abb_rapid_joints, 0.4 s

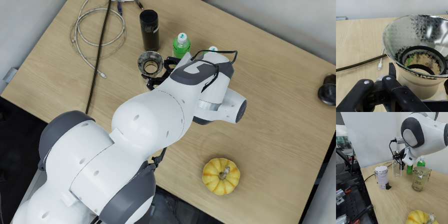R joints -17 22 -7 -124 70 103 32, 536 -2 205, 23 88 -41, 97 -25 0, 57. Camera 181 -193 1230, 23 8 -97, 35 -94 0
MoveAbsJ [-17.1,21.6,-7.4,-124.1,70.1,103.4,32.3], vmax, fine, tool0;
g_MoveTo 57.5;

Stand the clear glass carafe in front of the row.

MoveAbsJ [-17.2,22.3,-7.2,-123.7,69.9,104.1,32.3], vmax, fine, tool0;
g_MoveTo 17.7;
